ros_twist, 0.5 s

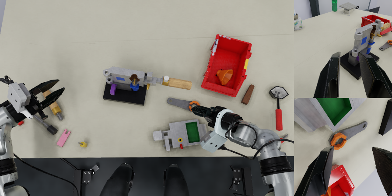R 305 -151 68, 33 54 -77, 19 76 62, 51. L 322 242 177, 68 -73 -12, -73 -68 2, 24. Camera 137 -6 823, 26 2 -97, 8 -100 0

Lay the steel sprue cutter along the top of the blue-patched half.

right_twist: {linear: {x: 0.009, y: -0.006, z: -0.024}, angular: {x: -0.45, y: -0.29, z: 0.45}}
right_gripper: {position: 0.051}
left_twist: {linear: {x: 0.000, y: 0.000, z: -0.001}, angular: {x: 0.00, y: 0.00, z: 0.00}}
left_gripper: {position: 0.024}
